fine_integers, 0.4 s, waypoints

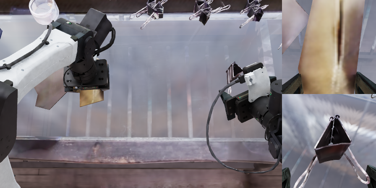R 308 -224 28, 74 34 -59, 42 -91 0, 92. L 307 155 37, -5 1 -100, 6 -100 -2, 61. Camera -1 -7 864, 33 4 -94, 1 -100 -4
30766,-22425,2813,-25800,-5639,-13127,9209,30716,15532,3651,-31228,-954,762,6081

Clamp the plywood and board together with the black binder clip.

30766,-22426,2813,-25801,-5639,-13127,9160,32082,25690,4210,-30091,8984,158,5050
